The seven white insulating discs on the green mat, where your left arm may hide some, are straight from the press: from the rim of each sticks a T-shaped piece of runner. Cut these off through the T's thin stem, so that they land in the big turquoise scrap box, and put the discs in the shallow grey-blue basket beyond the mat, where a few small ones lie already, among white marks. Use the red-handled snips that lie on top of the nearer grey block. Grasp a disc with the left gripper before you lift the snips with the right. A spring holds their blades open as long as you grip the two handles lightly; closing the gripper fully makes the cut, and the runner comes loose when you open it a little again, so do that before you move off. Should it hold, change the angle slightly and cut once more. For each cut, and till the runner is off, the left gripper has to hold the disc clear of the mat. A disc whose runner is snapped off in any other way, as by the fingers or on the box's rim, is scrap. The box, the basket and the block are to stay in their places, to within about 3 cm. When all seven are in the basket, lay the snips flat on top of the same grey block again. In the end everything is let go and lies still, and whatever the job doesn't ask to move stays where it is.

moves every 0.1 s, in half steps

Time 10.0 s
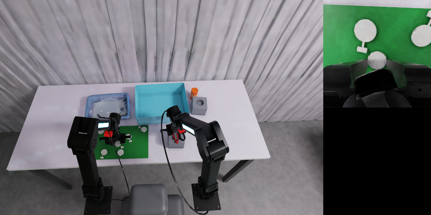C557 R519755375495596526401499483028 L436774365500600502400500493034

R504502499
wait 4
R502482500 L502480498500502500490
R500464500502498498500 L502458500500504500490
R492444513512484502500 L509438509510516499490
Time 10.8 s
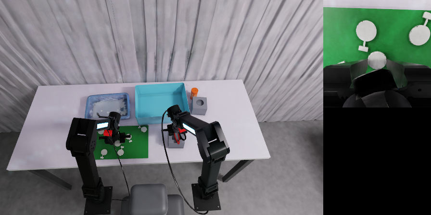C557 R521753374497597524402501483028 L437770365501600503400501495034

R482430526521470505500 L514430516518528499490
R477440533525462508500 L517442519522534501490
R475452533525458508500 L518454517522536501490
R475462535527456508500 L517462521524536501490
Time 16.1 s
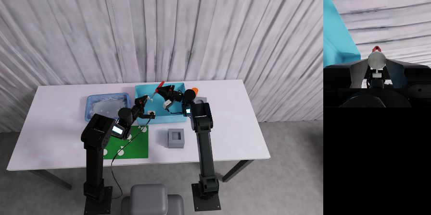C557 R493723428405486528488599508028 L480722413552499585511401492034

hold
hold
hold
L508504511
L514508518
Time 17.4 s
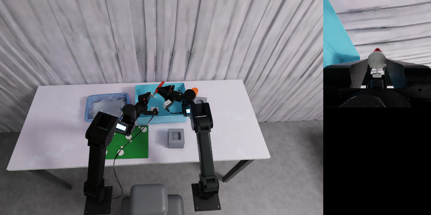C557 R493724428405487528488599507028 L485723420552499585511401492034

L503502507
hold
R500500500500500500473
R500500500500500500473
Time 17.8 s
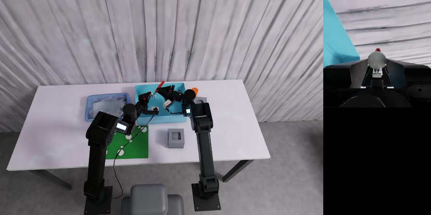C557 R493724428405487528488599507018 L485723420552499585511401492034

R500500500500500500483
R502500500500500500484
R500500498500500500484
R500500500500500500514
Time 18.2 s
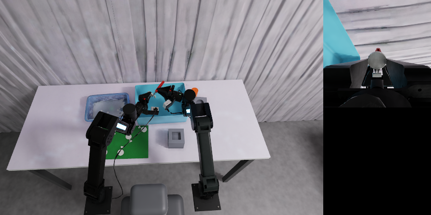C557 R493724428405487528488599507018 L485723420552499585511401492034

hold
R500500500500500500496
R502500500500500500487
R500500500500500500491
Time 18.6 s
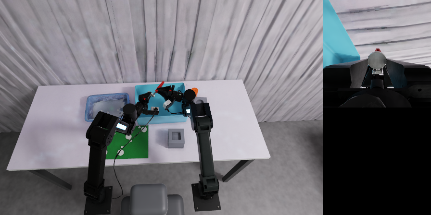C557 R493724428405487528488599507020 L485723420552499585511401492034

hold
hold
hold
hold
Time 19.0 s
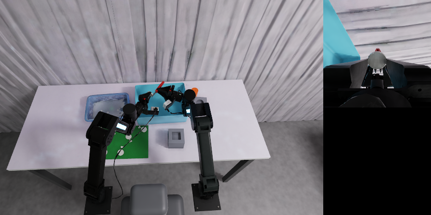C557 R493724428405487528488599507019 L485723420552499585511401492034

hold
hold
hold
hold
R500498500500500500506 L488500482
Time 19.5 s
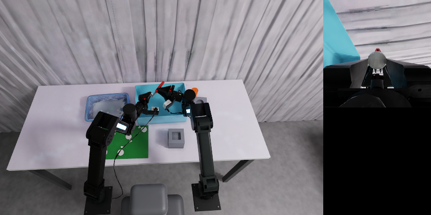C557 R493724428405487528488599507021 L484724420552499585511401493034

R500498500500500500506 L479500465
L457498465497498504490
L440498471493494505490
L444502482491494505490
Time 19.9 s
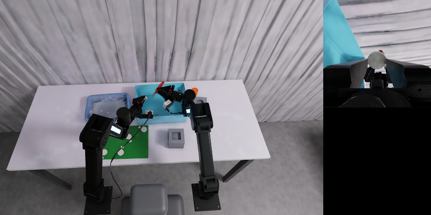C557 R493724428405487528488599507026 L475724414549503587513401497034

L446510496485492508490
L440516507478490509490
L427520514474486510490
L454518508483492508490
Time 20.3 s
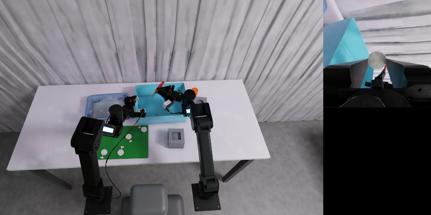C557 R493724428405487528488599507026 L463726415541517590518402510034

L459516506483494506490
L446516508479492507490
L427516514477488507490
L426520511475486506490
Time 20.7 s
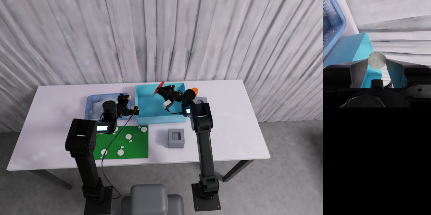C557 R493724428405487528488599507026 L451729418534530589520405524034

L430524510473488506490
L432522510473488506490
L430522510473488506490
L430522508473488506490
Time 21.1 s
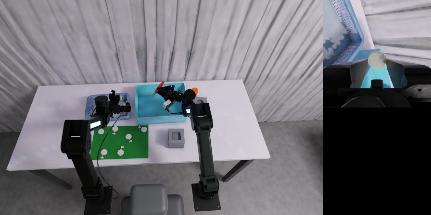C557 R493724428405487528488599507026 L437733420524545586520411541034

L428520510473486506490
L428526510471486504490
L428530508469486504490
L437530505471486502490
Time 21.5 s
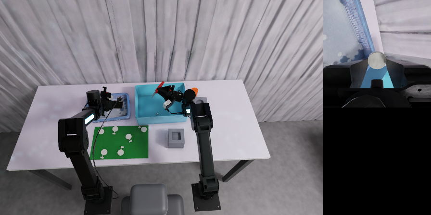C557 R493724428405487528488599507026 L422736423514559579517420557034

L439534505469484502490
L439538505467484501490
L449532501472486500490
L454540499470484500490
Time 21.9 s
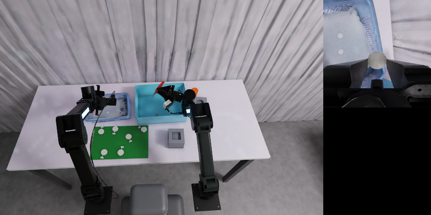C557 R493724428405487528488599507026 L411742425506573569511431572034

L453548503466482499490
L466538499474486498490
L471546494472484496490
L472554500466480495490
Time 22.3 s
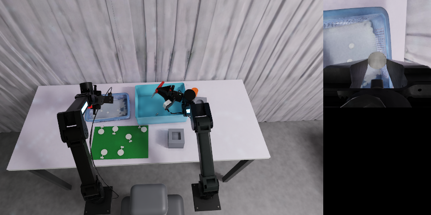C557 R493724428405487528488599507026 L404750427499583556503444583034

L474566498462478495490
L479566489464480495490
L490552488470484496490
L497542492477488495490
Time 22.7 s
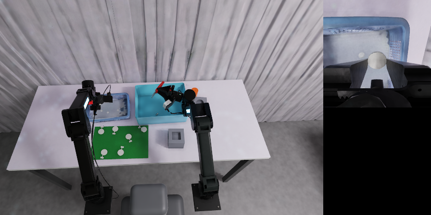C557 R493724428405487528488599507026 L400760427495592538491461592034

L501534492482490495490
L503530490484492496490
L505524493486494496490
L505520495488496496490
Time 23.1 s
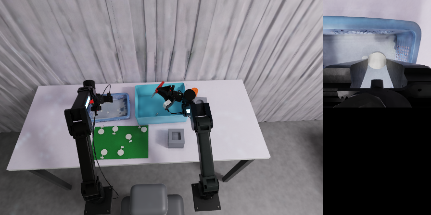C557 R493724428405487528488599507026 L399765427495595531485469594034

L505520493490496497490
L505520493490496497490
L507520495490496499490
L507516495492498499490
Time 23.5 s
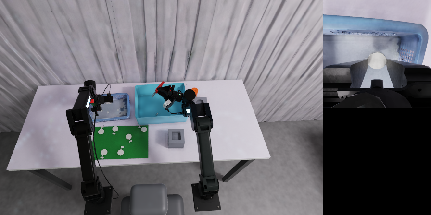C557 R493724428405487528488599507026 L398768427495596527482473595034

L507510493494500497518
L507504495496500497518
L507502495496500497515
L507504495
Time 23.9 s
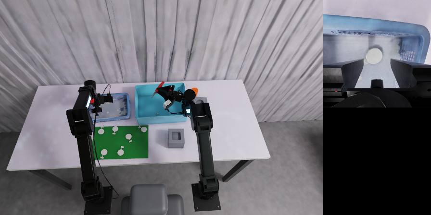C557 R493724428405487528488599507026 L398768427495597526481474595051

L507506495
L507504497
L504500499
hold
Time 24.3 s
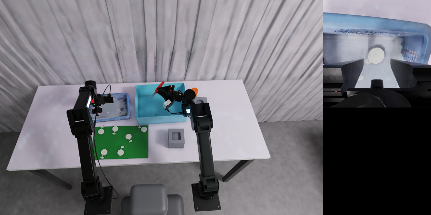C557 R493724428405487528488599507026 L399769426495597524481475595051

hold
hold
hold
L502470498500490498500
L503438496501478494500
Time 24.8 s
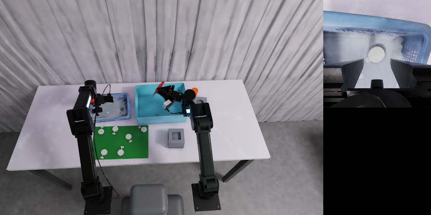C557 R493724428405487528488599507026 L399767426496597523478476594051

L503422482501466492500
L504422470501460490500
L507446452499456490500
L508464445498454488500
